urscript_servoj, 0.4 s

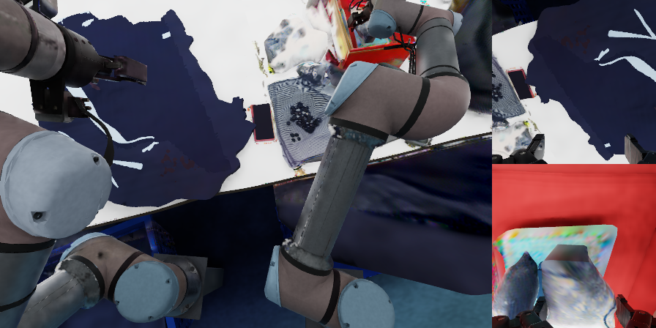R joints 73 -30 44 -128 -84 -29, 950 -353 97, 42 -1 -91, -21 97 -11, 78. L joints 71 -126 111 -103 -82 -15, 377 277 439, 49 -3 -87, 2 100 -2, 88. Camera 64 1 819, 37 6 -93, 8 -100 -3
servoj([1.2657, -0.5250, 0.7739, -2.2276, -1.4604, -0.5057]) # right
rq_move(29) # right
servoj([1.2423, -2.2045, 1.9456, -1.8030, -1.4359, -0.2601]) # left
rq_move(0) # left

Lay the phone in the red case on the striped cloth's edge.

servoj([1.2637, -0.5927, 0.7977, -2.1851, -1.4594, -0.5072]) # right
rq_move(28) # right
